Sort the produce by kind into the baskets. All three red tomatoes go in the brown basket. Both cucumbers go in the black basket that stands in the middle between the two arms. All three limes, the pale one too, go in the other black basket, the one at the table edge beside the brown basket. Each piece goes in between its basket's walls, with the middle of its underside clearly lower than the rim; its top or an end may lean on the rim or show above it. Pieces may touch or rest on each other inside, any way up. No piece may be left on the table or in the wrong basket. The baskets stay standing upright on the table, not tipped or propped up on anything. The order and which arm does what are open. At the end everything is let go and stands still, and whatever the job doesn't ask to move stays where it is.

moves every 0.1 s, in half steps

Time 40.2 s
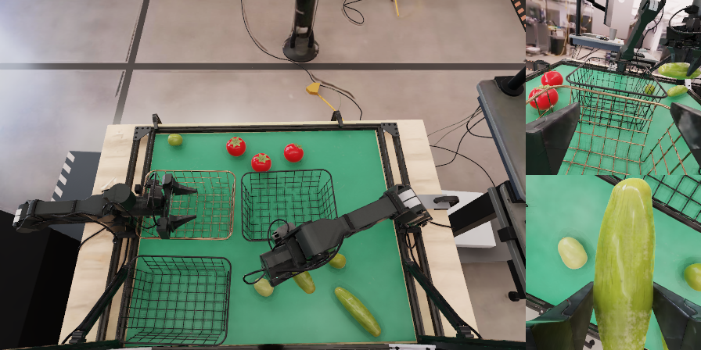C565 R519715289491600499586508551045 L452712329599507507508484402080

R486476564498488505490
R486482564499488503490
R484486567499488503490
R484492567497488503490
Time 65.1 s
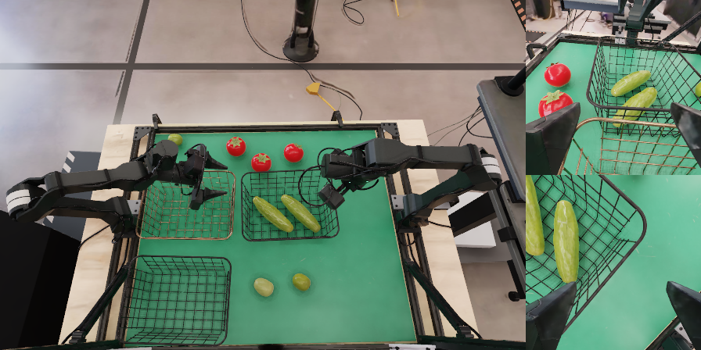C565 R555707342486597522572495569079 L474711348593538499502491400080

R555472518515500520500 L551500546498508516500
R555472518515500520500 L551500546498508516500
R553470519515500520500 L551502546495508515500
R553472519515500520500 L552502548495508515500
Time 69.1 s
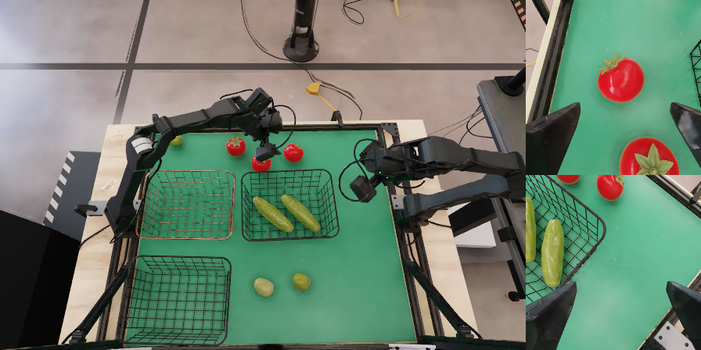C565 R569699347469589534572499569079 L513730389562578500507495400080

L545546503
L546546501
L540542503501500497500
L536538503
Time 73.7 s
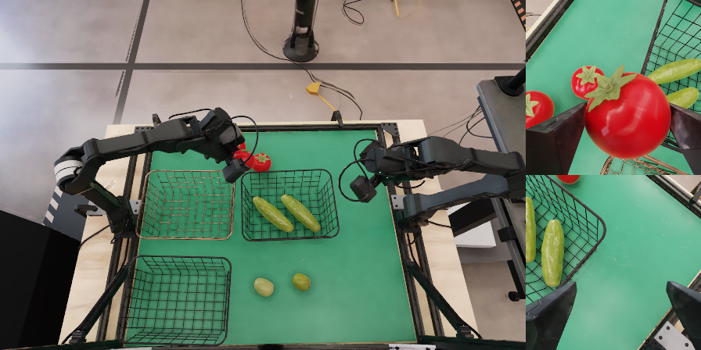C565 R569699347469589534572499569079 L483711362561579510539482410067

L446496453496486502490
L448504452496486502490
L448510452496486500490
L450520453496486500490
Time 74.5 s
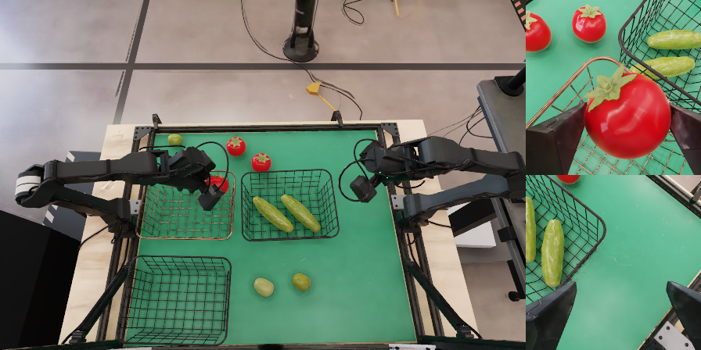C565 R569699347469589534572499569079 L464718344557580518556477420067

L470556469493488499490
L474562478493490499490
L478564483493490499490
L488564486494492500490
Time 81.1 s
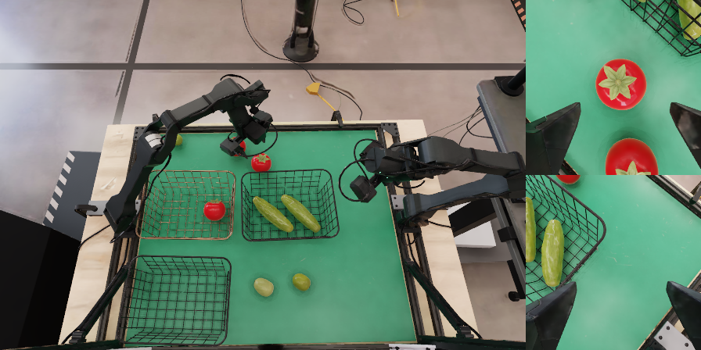C565 R569699347469589534572499569079 L492731382528593474431500428079

L522558485
L520556485
L514544488500502500500
L511538491
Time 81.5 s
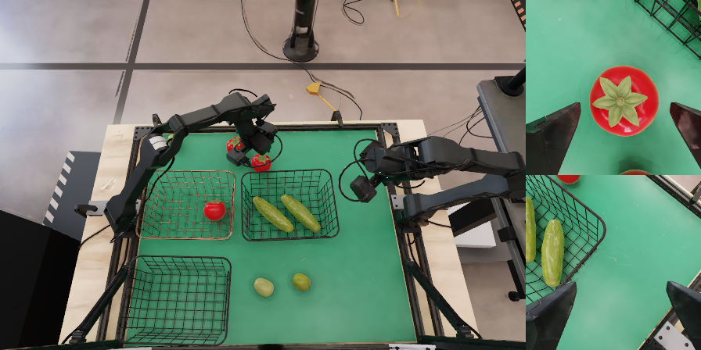C565 R569699347469589534572499569079 L495741379527593474430500428079

L508528494
L506522493
L505518496
L505514496
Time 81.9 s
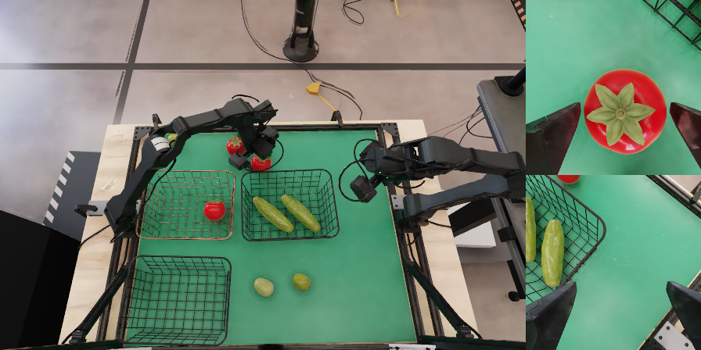C565 R569699347469589534572499569079 L496745378527593474430500429079

L503508497501500502469
L499504498499500503469
L500502500500500500480
L500502500500500500481
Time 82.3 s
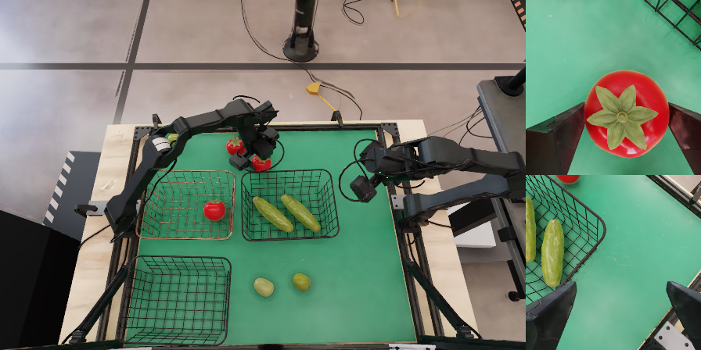C565 R569699347469589534572499569079 L497746378527593474430500429067

L499502498500500500482
L500500500500500500482
L493486505
L489466509
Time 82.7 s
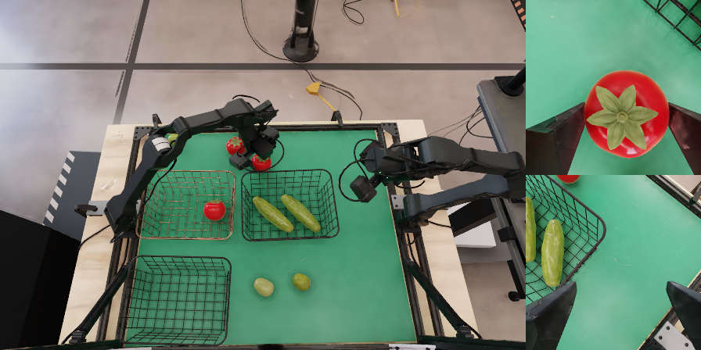C565 R569699347469589534572499569079 L496744378527593474430500428067

L480446510501500502490
L474436506
L460430493502500506490
L451428481502500510490
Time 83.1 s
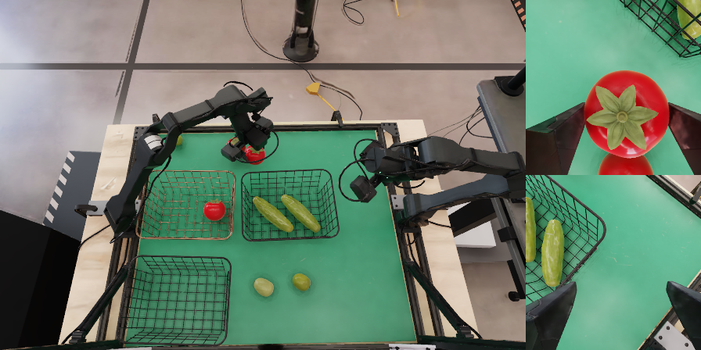C565 R569699347469589534572499569079 L490731379524594474430498428067

L451436475502500510490
L453444474503500507490
L473470483
L491492495
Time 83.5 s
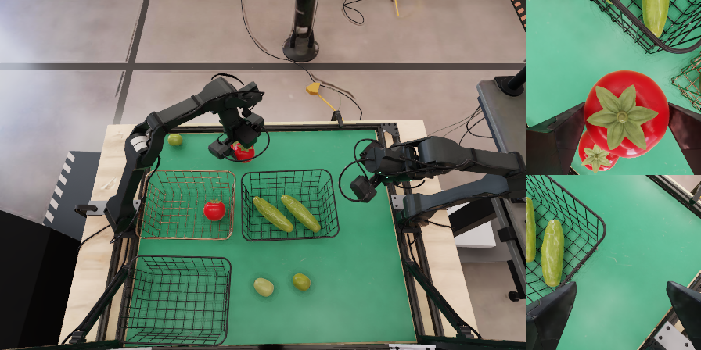C565 R569699347469589534572499569079 L483722375520595476430497428067

hold
hold
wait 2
L479484485502500504490
L461468473503500507490
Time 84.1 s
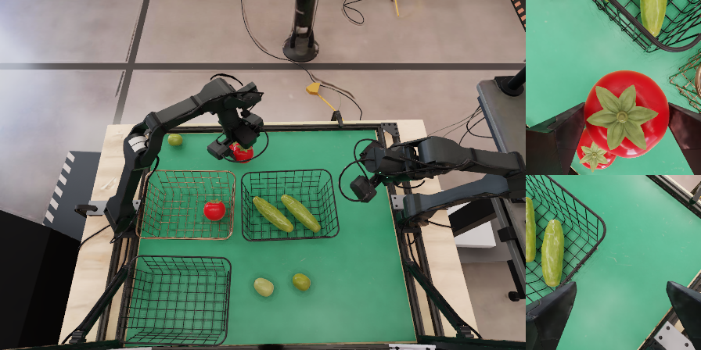C565 R569699347469589534572499569079 L481720374519595477430496429067

L451460464504498509490
L450462462504498509490
L450470458504498509490
L449474454501500508490
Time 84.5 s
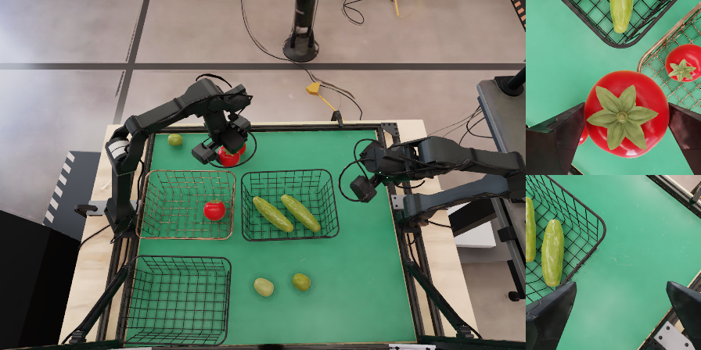C565 R569699347469589534572499569079 L471713366513597479431494428067

L449486450502500510490
L449492450502500510490
L449502450501500513490
L451506449500500511490
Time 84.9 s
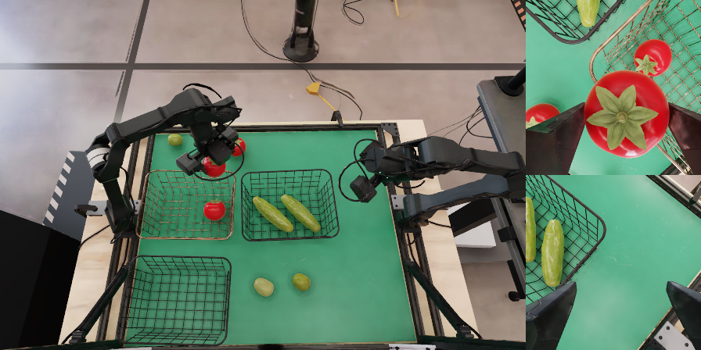C565 R569699347469589534572499569079 L460711356506598480431489428067

L450516447499500513490
L453520448499502513490
L452524453498502516490
L451526455498500516490
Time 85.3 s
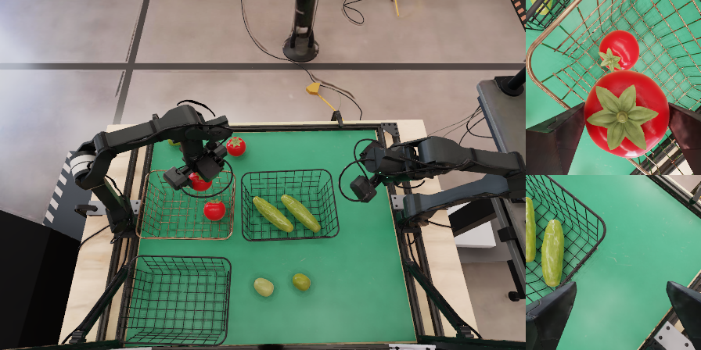C565 R569699347469589534572499569079 L450715346495598480432482429067

L451528455497500514490
L451530455497502514490
L453530455497502514490
L453532455499500513490
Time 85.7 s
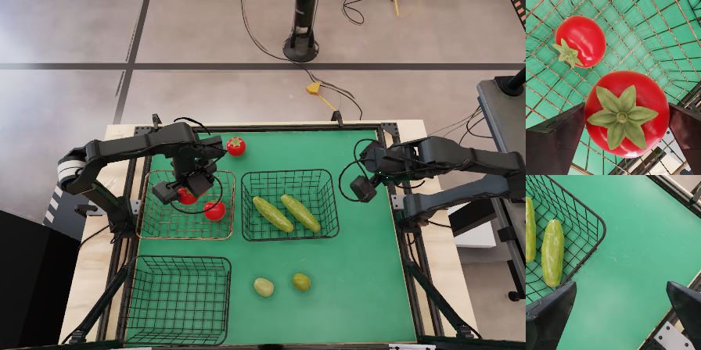C565 R569699347469589534572499569079 L440721337486597478433474430067

L452536457496500512490
L452540462496500512490
L453544470495500513490
L455548475495500513490
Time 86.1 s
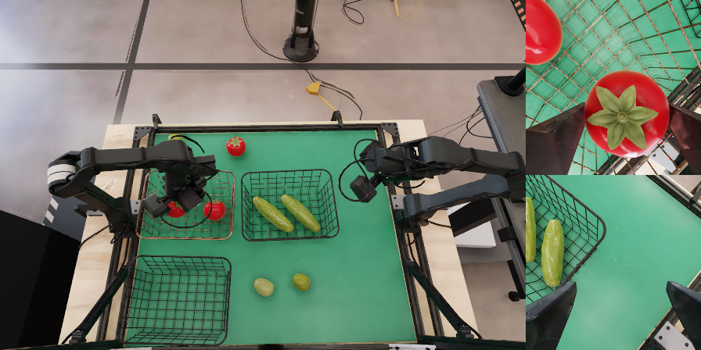C565 R569699347469589534572499569079 L430729330477594476436467431067

L462552481496500510490
L472550485497500508490
L481538491
L487530490499500503490
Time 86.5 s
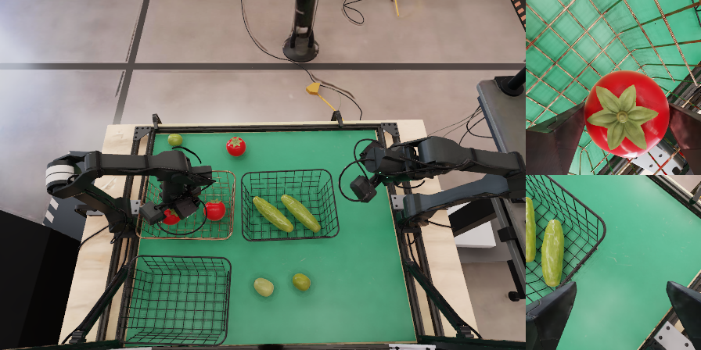C565 R569699347469589534572499569079 L425737328473593474437463432067

L490526491
L492524492
L493520494
L496516495
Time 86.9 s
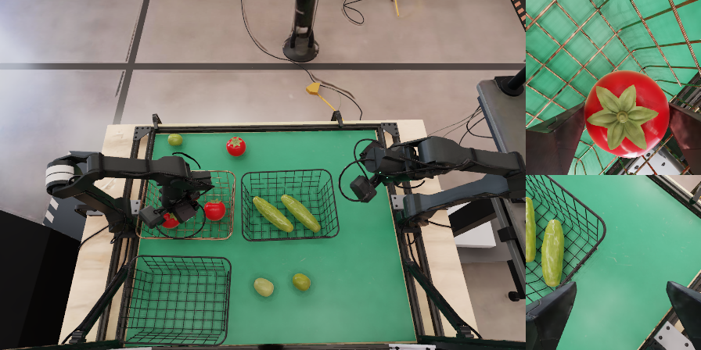C565 R569699347469589534572499569079 L423742326472593474437462432067

L498512494
L498510494
L497510497
L497510497
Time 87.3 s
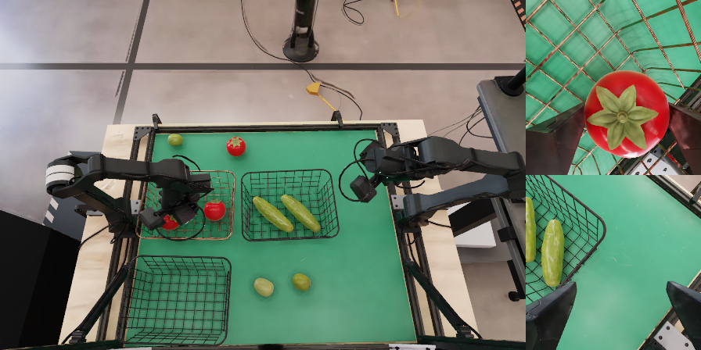C565 R569699347469589534572499569079 L423744325472593474437462432067

L497506499
L499506498498500501514
L499506498498500501514
L499504498500500500511
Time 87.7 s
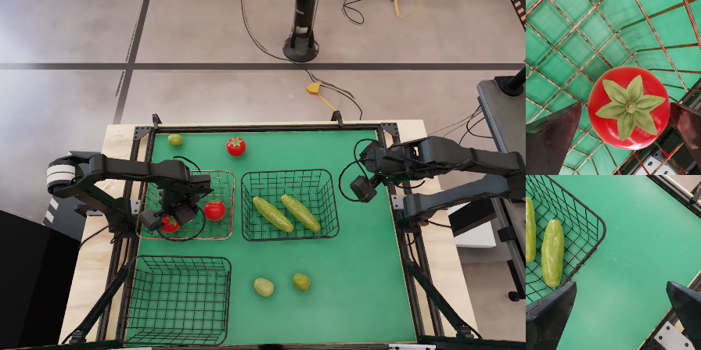C565 R569699347469589534572499569079 L423745325472592474438462432078

hold
hold
hold
hold
L506474508
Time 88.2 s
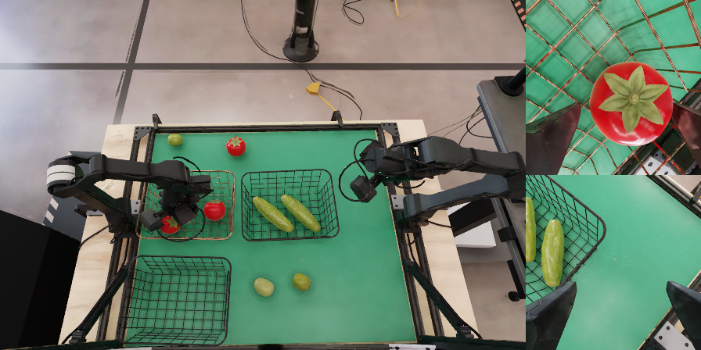C565 R569699347469589534572499569079 L422745325472592474438462432079

L513448516
L526422526503496497500
L534410529506492493500
L542414539512484488500
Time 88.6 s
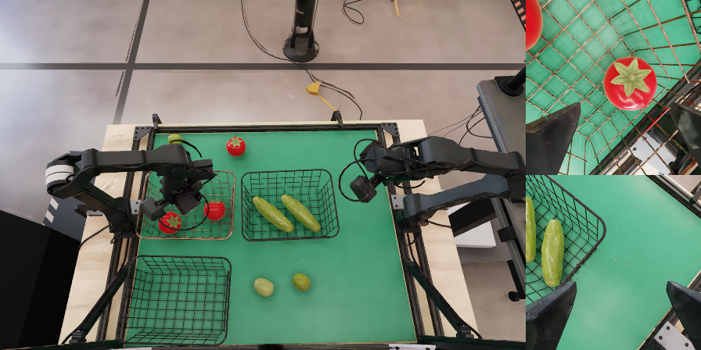C565 R569699347469589534572499569079 L428729330476594475439466428079

L548422547517480484500
L544440549518480486500
L539456547514482488500
L535470548510482492500
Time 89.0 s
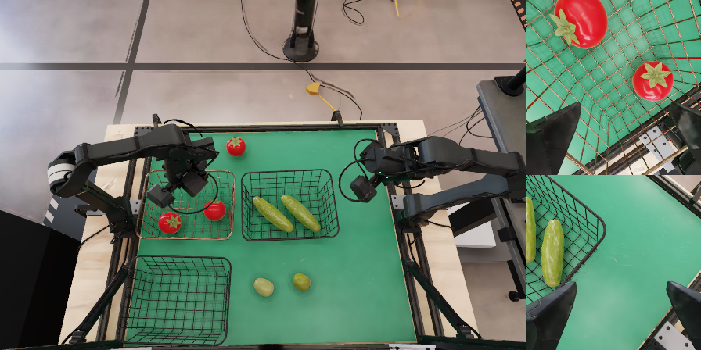C565 R569699347469589534572499569079 L437718340488598484447480418079

L535472553510480492500
L536476555508482494500
L536482556508482494500
L536488556507482495500
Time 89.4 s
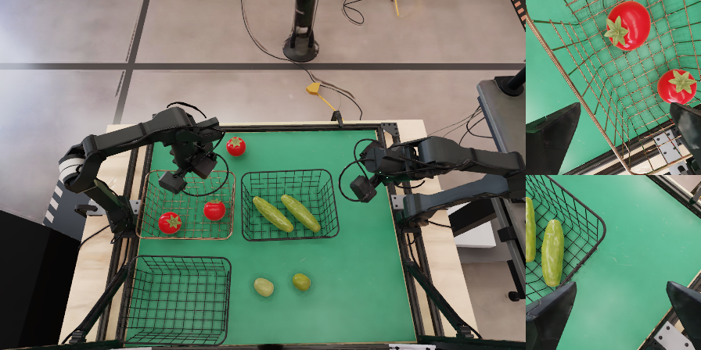C565 R569699347469589534572499569079 L445714351494599488457486411079

L537492558507482495500
L535496559505482496500
L536502561506484498500
L536504561504484498500
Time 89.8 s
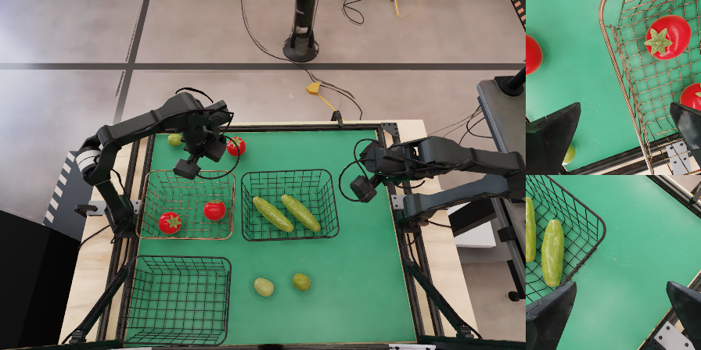C565 R569699347469589534572499569079 L452714363497600491468490406079

L535508559504484498500
L534512557504484498500
L534514557504482498500
L536518556504484498500
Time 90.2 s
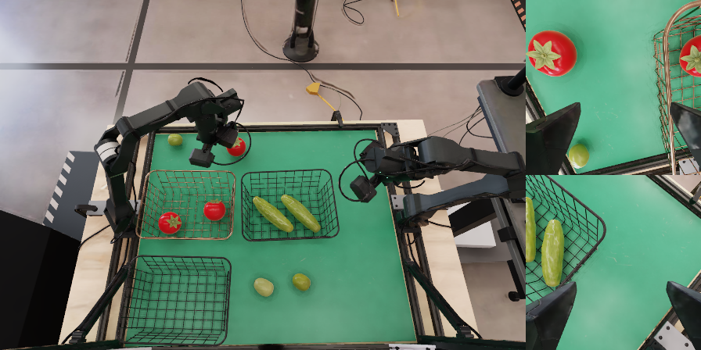C565 R569699347469589534572499569079 L458717373498600493478493403079

L536520556504484498500
L536524555504484498500
L537524552504484498500
L522516532502490499500
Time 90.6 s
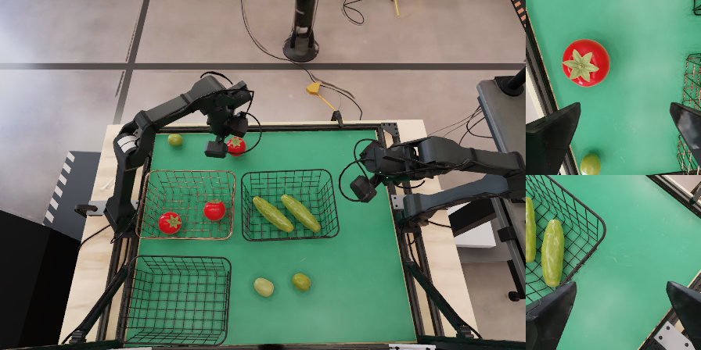C565 R569699347469589534572499569079 L466722384500600496490496401079

L520516527502492499500
L520518528504490498500
L521518530504490498500
L513512521502494499500
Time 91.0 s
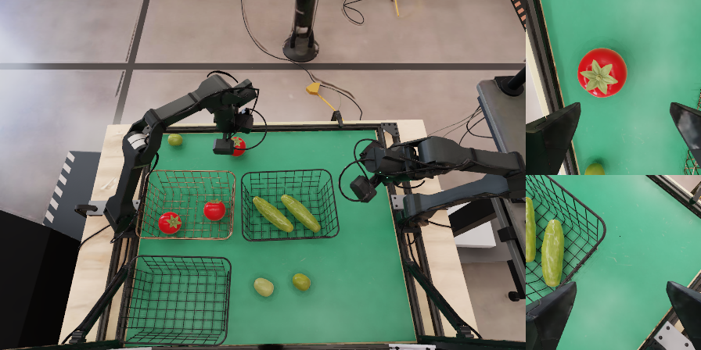C565 R569699347469589534572499569079 L469726390500600498496498400079

L511510515502496499500
L511510515502496499500
L511510515500494500500
L508508514
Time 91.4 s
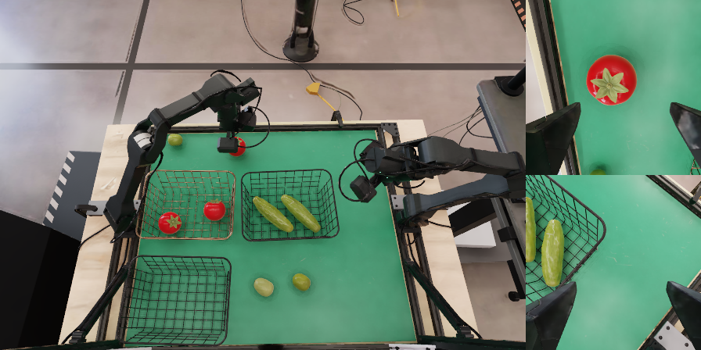C565 R569699347469589534572499569079 L472728392501600498498498400079

L506506510500496500500
L505506507
L505506507502498499500
L506506508
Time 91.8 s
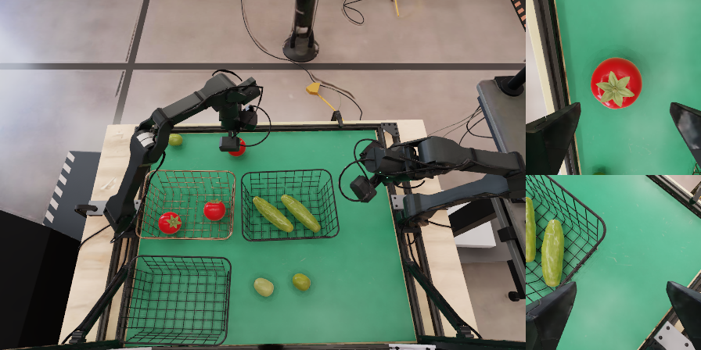C565 R569699347469589534572499569079 L472728394501600499500499400079

L506506508500498500500
L502504506
L501500502
hold
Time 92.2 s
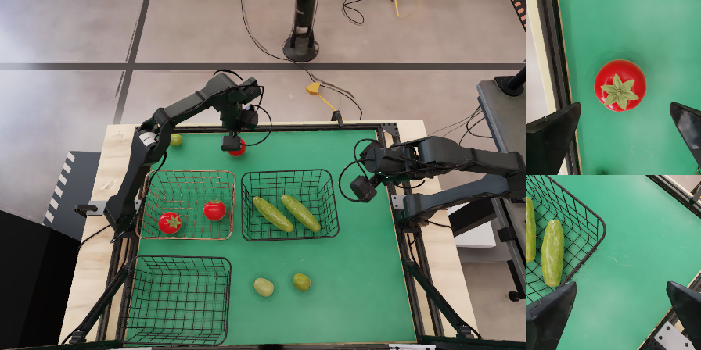C565 R569699347469589534572499569079 L473729395501600499501499400079

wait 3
L501526502503500501500
L502552504
L502560504
L502552504
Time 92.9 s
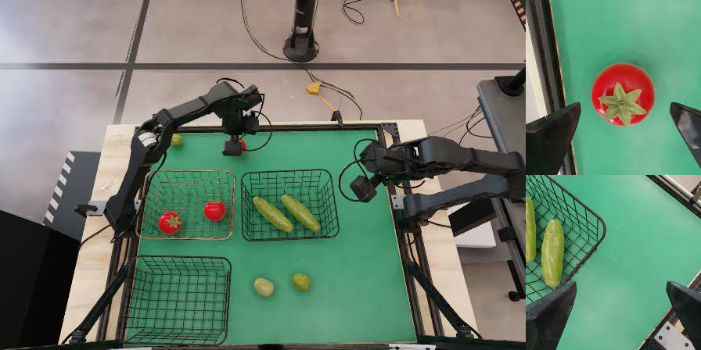C565 R569699347469589534572499569079 L473738395500600500501500400079

L501542502
L500536500
L500528500
L500522500
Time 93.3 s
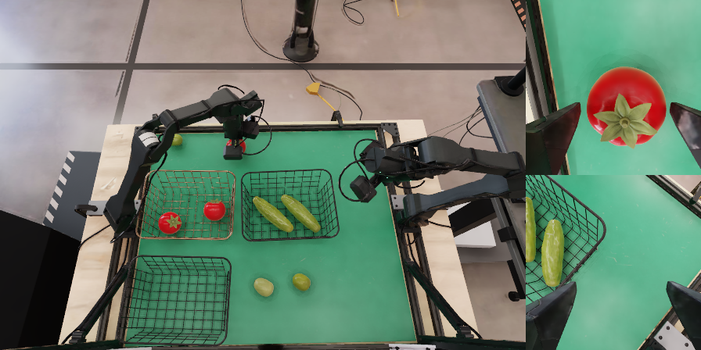C565 R569699347469589534572499569079 L473745395500600500501500400079

L500516500
L500514500
L500508500500498500469
L500504500500498500469
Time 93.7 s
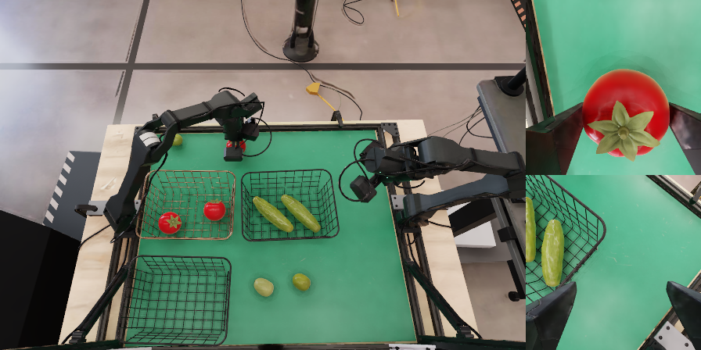C565 R569699347469589534572499569079 L473747395501600500501500400069

L500502500500500500480
L500502500500500500482
L500500500500500500483
L499500498500500500484
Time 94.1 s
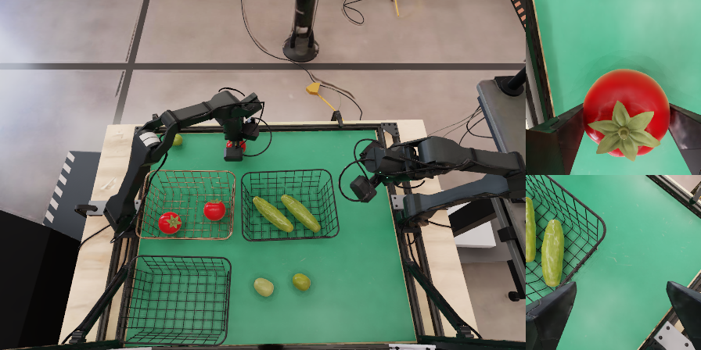C565 R569699347469589534572499569079 L473747396501600501502501400064

hold
L499480498
L499458498
L494434492502498499490
